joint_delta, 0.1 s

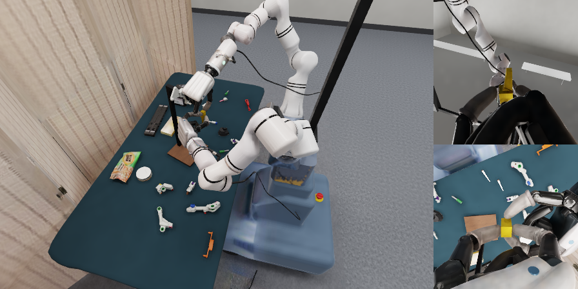R joints 116 -44 28 -84 -42 -20 -2, 339 162 459, -6 15 -99, 39 92 11, 14, tips 14 97 113, 4 115 148, -8 77 94, -25 82 78, -43 76 77. L joints -64 -27 21 -98 109 76 -111, 339 167 446, -34 -91 24, 92 -37 -9, 22, tips 18 96 115, 44 116 141, 34 76 79, 51 74 70, 61 81 51. Camera 133 785 1053, 15 -63 -76, -97 -24 0

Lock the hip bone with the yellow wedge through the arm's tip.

R500500500500500500500486t500500500 L513484502536505520487507t500500500i500499500
